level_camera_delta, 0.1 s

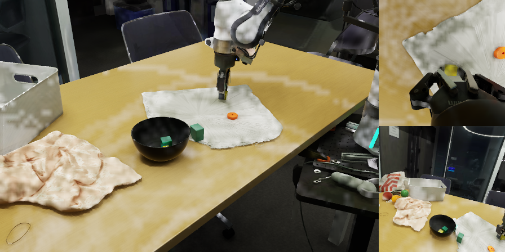R 126 585 1225, 0 100 0, -24 0 -97, 55. Camera 606, 0 51 86, 100 0 0

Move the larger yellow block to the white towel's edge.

R502496500500500500501
